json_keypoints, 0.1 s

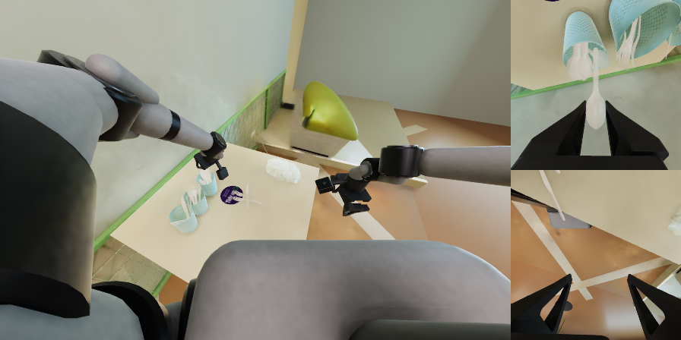R 344 -237 230, -2 1 -100, 100 1 -2, 90. L 545 298 209, 23 61 -76, -83 53 17, 30. Base. Camera 62 61 682, 69 -1 -72, 0 -100 1
{"right": {"points": [346.1, -237.3, 349.9, 289.3, -237.1, 230.8, 398.8, -236.2, 228.9]}, "left": {"points": [517.1, 224.8, 300.3, 524.2, 311.2, 213.5, 566.0, 284.8, 205.2]}, "base": [0.0, 0.0, 0.000]}

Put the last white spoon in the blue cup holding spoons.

{"left": {"points": [513.3, 223.7, 272.7, 522.7, 308.1, 185.1, 559.6, 284.8, 177.8]}, "base": [0.0, 0.1, 0.000]}
